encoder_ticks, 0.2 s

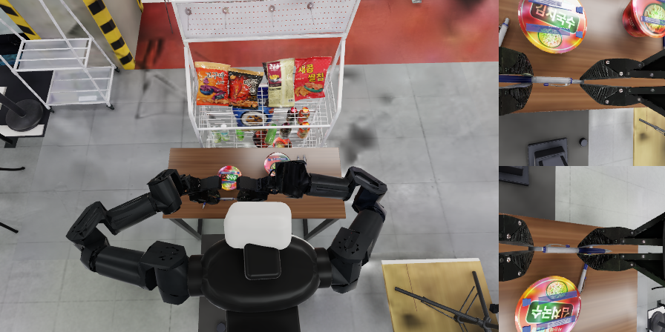R joints -58 -39 75 -127 -50 65 14, 306 55 114, 1 57 -82, 100 -3 -1, 5. L joints -50 68 -69 -134 26 50 -44, 312 149 114, -2 -43 -90, -100 4 0, 8. Camera -11 23 1354, 35 -1 -94, -6 -100 -1
1389,1608,2905,607,1483,2786,2208,5,1474,2827,1263,518,2345,2620,1544,8

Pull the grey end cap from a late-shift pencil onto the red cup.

1387,1595,2908,601,1487,2779,2215,0,1474,2827,1263,518,2345,2620,1544,0
